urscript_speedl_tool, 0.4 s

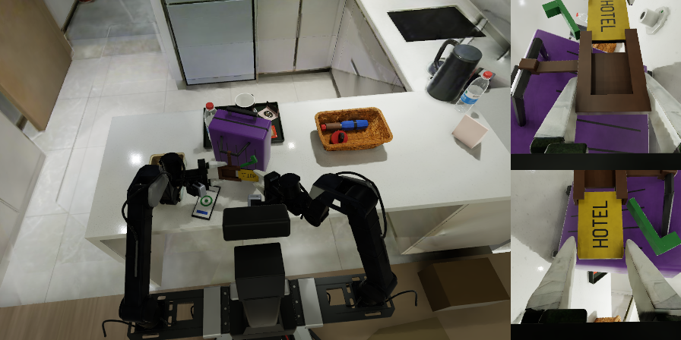R -15 856 533, -62 32 71, -2 -92 40, 45. L -133 874 570, 98 6 19, 3 91 -41, 58. Camera 1018, -2 83 55, 100 2 0

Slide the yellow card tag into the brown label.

speedl(in_tool([0.026, 0.000, 0.034, 0.01, 0.00, 0.01]), a=5) # right
rq_move(255) # right
speedl(in_tool([0.001, 0.000, 0.000, 0.00, 0.00, 0.00]), a=5) # left
rq_move(211) # left
